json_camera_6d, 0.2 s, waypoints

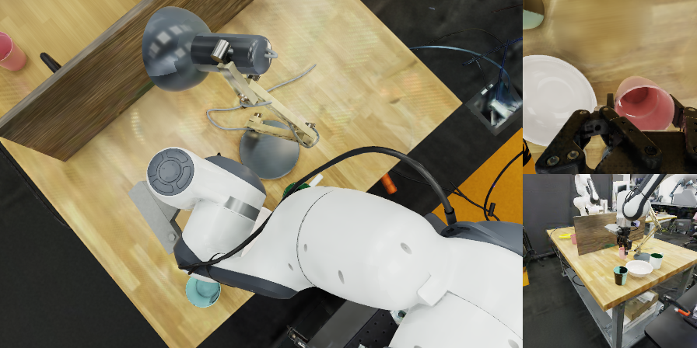R -123 49 973, 1 15 99, -57 -81 13, 63. Camera 1064, 0 -14 -99
{"arm": {"position": [-0.123, 0.049, 0.973], "rotation": [-0.825, 0.560, -0.081, -0.566, -0.814, 0.132], "gripper": 0.063}}

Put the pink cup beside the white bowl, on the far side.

{"arm": {"position": [-0.127, 0.049, 1.013], "rotation": [-0.844, 0.532, -0.073, -0.537, -0.834, 0.126], "gripper": 0.023}}
